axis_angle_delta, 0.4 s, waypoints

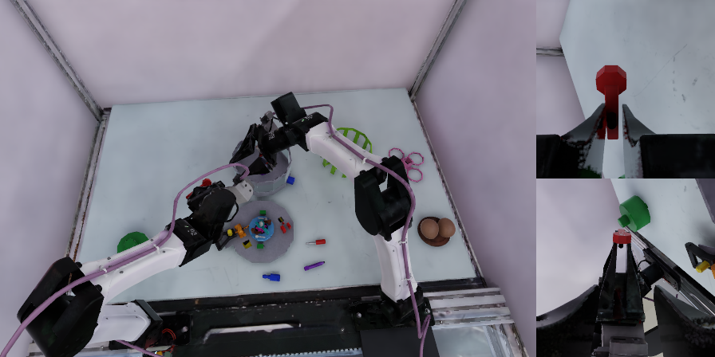R 373 58 181, -4 86 -50, -29 -49 -82, 46. L 325 169 141, 89 8 -45, -37 -46 -81, 11. Camera -91 5 923, 49 -2 -87, -7 -100 -1

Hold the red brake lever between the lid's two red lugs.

right position: -0.5 0.4 -0.4; rotation: -0.43 0.64 0.63 0.7; gripper: 4.7
left position: 0.5 -3.6 1.5; rotation: -0.37 -0.64 0.67 4.7; gripper: 0.0
